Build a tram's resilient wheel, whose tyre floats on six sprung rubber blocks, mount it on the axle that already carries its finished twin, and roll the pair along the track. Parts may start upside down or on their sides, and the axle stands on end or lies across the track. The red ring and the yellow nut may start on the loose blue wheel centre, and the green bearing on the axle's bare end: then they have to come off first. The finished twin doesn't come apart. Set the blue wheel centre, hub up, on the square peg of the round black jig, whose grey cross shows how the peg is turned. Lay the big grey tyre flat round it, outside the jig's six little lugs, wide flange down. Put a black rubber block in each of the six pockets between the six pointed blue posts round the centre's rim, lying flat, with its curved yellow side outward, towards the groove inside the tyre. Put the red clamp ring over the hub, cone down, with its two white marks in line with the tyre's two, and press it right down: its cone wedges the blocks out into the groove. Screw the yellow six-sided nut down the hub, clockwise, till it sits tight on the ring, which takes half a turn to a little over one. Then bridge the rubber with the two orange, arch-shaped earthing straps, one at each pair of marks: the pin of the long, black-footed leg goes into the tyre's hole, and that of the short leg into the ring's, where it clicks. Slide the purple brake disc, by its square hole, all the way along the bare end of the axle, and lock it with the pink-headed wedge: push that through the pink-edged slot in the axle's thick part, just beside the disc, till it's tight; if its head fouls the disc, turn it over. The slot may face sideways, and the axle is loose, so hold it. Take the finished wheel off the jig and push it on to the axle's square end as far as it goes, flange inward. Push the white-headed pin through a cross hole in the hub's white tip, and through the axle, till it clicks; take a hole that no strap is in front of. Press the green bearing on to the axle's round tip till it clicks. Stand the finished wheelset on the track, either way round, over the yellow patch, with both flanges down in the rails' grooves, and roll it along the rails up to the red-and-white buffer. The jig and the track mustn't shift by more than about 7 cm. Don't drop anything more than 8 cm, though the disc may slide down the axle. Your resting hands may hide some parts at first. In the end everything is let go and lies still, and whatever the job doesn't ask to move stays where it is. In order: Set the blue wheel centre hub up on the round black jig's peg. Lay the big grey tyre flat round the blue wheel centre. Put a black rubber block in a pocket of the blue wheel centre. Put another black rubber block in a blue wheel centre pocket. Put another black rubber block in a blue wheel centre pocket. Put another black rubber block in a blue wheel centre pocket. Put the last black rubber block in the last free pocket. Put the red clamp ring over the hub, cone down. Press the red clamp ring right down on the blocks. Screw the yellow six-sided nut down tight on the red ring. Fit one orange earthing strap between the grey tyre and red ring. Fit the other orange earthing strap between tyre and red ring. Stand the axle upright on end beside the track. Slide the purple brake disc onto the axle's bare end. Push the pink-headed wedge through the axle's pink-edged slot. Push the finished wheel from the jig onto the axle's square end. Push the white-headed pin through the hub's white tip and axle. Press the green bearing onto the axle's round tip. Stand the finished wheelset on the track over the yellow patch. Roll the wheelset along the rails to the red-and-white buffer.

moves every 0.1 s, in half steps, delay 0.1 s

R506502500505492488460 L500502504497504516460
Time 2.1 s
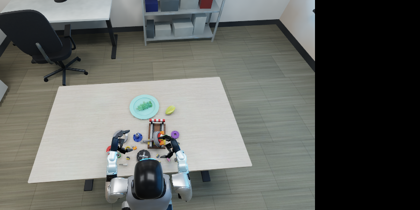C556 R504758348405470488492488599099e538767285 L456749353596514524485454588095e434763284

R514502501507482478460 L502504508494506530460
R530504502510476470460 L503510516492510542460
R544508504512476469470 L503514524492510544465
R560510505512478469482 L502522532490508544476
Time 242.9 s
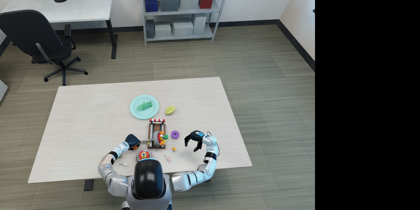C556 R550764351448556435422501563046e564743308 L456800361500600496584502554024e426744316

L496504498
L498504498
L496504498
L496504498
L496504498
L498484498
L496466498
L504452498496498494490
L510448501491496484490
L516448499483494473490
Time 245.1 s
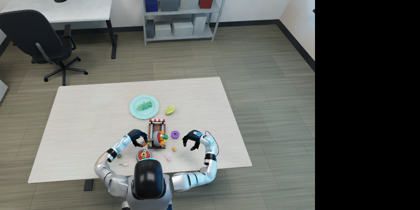C556 R545761351452563439422501563030e565742304 L476769356554574461571485569024e422740315

R433442517523502489500 L541462488483494475490
R453460510514504491500 L528472491487494481490
R453462512512504493500 L528474493489494481490
R447462509512504491500 L530472494487494479490
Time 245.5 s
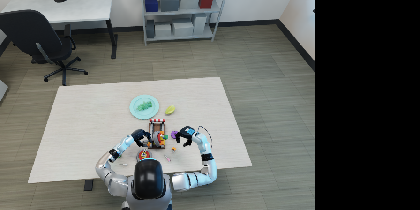C556 R534751353455573448422497563026e566740304 L482763354565562456566483573024e424742315

R437454511516502491500 L536468492485494477490
R456468508510504493500 L526474493489496481490
R454472508510504493500 L524478493487496481490
R445470509512504491500 L524478493487494479490
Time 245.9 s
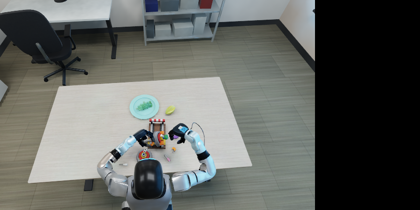C556 R524743354458578454422495562026e565738309 L487760353572551453562482576024e425743316

R433462511517504489500 L530474494485494477490
R452478508509506490500 L522478495489494483490
R452490506511506489500 L518480495487496481490
R448494505515506489500 L516484495487496479490
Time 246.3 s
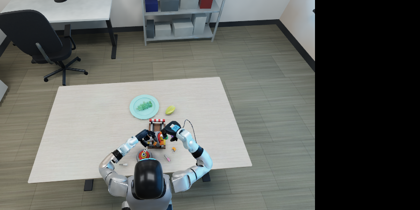C556 R513737355463584461422494562026e561736317 L491757352578539452558482580024e427745316

R444490505521504489500 L518484495487496477490
R456494506517506489500 L514486499489494481490
R472508505512506493500 L508488500489494483490
R484520501508506494500 L506490500491496486490
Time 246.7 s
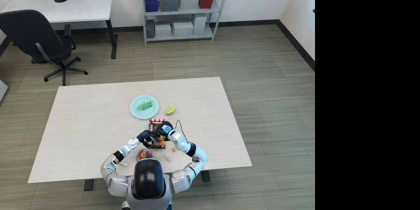C556 R504736355468590469421493561026e557735324 L494755351583526451554483582024e429747315

R490522501508504496500 L504492498491496488490
R490516501508504498500 L504492500495496490490
R492512504508502500500 L504492498495498490490
R492510502508502500500 L504492498495498490490e509514490
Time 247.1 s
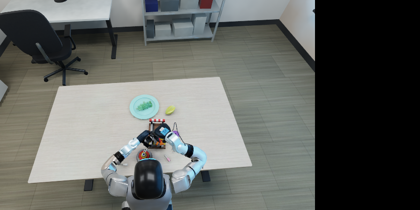C556 R502740354470591471422494562026e555736324 L495754351586519452551484584024e429749314

R492510502508502500500 L504494498495498490490e509516490
R492510502508502500500 L502496500496498492490
R494506504506504500500
R496500506
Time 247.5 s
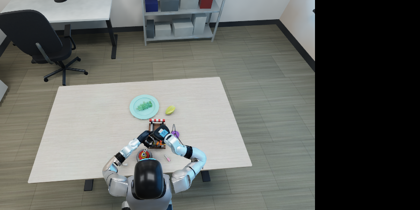C556 R501742353471592473422493562026e555737324 L495754351587513453549484586024e431751313

R498496506 L500496498
R500494506 L502496498
R500494506 L502496498
R500494506
R500494506 L502498498
R500494506
R500494506
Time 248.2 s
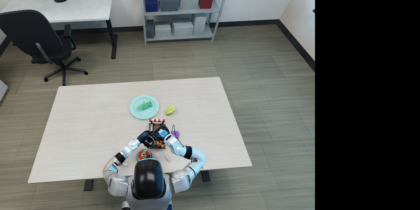C556 R501743353471592474422493563026e555738324 L495754351587512453549484586024e431751313

R498496504
R498498504
R500498502
hold
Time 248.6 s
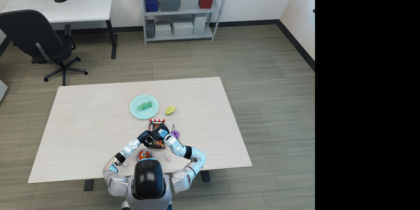C556 R501742353470592475423492563026e555738324 L495754351587512453549484586024e431751313

hold
R498502504502500500500
R496506506504498502500
R492514504
R492522498
R492524496
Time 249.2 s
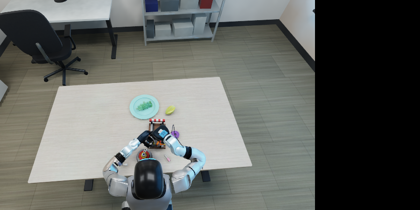C556 R500743354470592476422490562026e554739324 L495754351587512453549484586024e431751313

R492522496
R492518496
R492516496
R494518494
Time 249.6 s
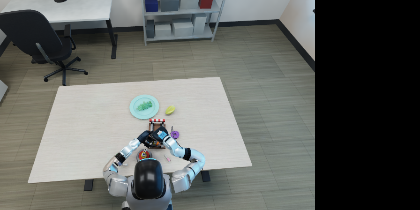C556 R499747353470592477422490562026e554741323 L495754351587512453549483586024e431751313

R492518494
R494512496
R496506498
R498504498e494510498
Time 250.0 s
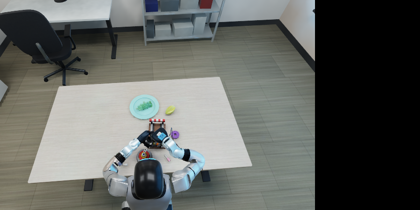C556 R498749353470592477422490562026e554742322 L495754351587512453549483586024e431751313

R498504498e494510498
hold
R502500502502502500476
R500500500500502500476
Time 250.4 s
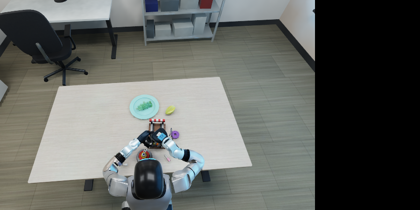C556 R498749352470592477422490562021e553743322 L495754351587512453549483586024e431751313

R500500500500500500486
R498500500500500500494
R498500500500500500494
R498500500500500500494
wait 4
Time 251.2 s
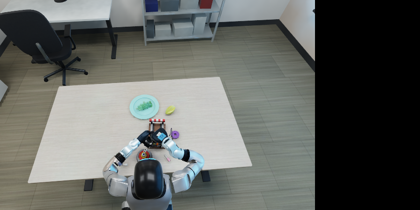C556 R498749352470593477423491563010e553743322 L495754351587512453549483586024e431751313

L500500500498500500528
L500500500498500500528
L500500500500500500520
L498500500500500500514
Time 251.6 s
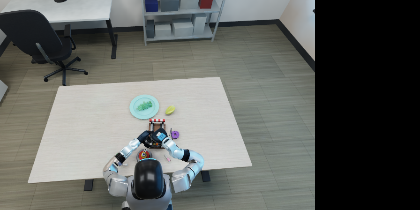C556 R498749352470593477422490562010e553743322 L495754351587512453549484586034e431751313

L498500500500500500510
L500500500500500500508
L498500500500498500506
L498500500500498500506
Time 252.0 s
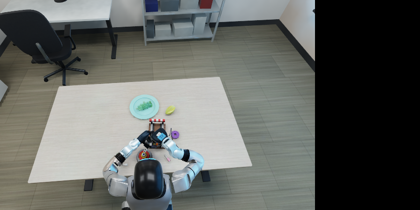C556 R498749352470593477422490562010e553743322 L495753351587512452549483585041e431751313

L498500502500500500505
L471498517500498500505
L444494531500498500505
L453492528500498500505
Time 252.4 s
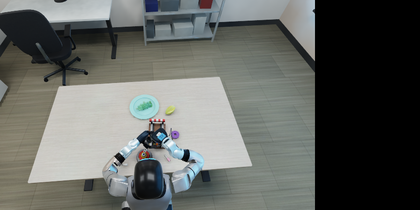C556 R498749352470593477422490562010e553743322 L493753351587512452550483585041e430751313

L461490526498498498505
L461490524500498498505
L437492527505496512500
L423496522509498524500
